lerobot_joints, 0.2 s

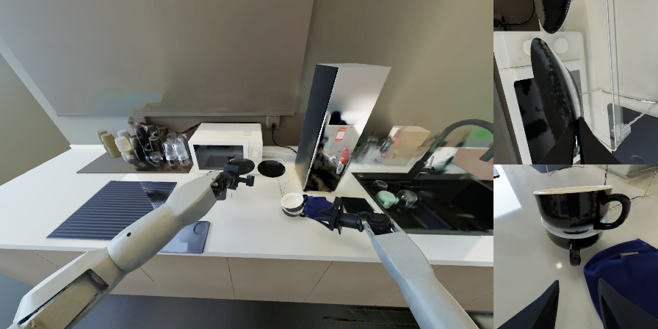R joints 0 -30 -3 97 -7 -22 60, 583 -266 62, 52 74 -44, 82 -57 0, 39. L joints 43 41 -51 -101 -38 29 43, 723 112 196, 81 -24 -53, -51 14 -85, 5. Torso joints -240. Base. Camera 152 60 670, 81 0 -59, -1 -100 -1
{"right_j1.pos": -0.4, "right_j2.pos": -29.7, "right_j3.pos": -2.6, "right_j4.pos": 96.8, "right_j5.pos": -7.3, "right_j6.pos": -21.9, "right_j7.pos": 59.6, "right_grip.pos": 43, "left_j1.pos": 43.3, "left_j2.pos": 40.8, "left_j3.pos": -50.8, "left_j4.pos": -101.2, "left_j5.pos": -37.7, "left_j6.pos": 29.0, "left_j7.pos": 43.1, "left_grip.pos": 5, "t1.pos": -240.0, "forward.pos": 0.0, "left.pos": 0.0, "turn_left.pos": 0.0}

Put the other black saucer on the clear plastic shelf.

{"right_j1.pos": -0.6, "right_j2.pos": -29.1, "right_j3.pos": -2.5, "right_j4.pos": 96.3, "right_j5.pos": -7.3, "right_j6.pos": -21.4, "right_j7.pos": 59.4, "right_grip.pos": 44, "left_j1.pos": 43.6, "left_j2.pos": 40.5, "left_j3.pos": -50.9, "left_j4.pos": -100.4, "left_j5.pos": -37.7, "left_j6.pos": 28.7, "left_j7.pos": 42.8, "left_grip.pos": 0, "t1.pos": -240.0, "forward.pos": 0.0, "left.pos": 0.0, "turn_left.pos": 0.0}
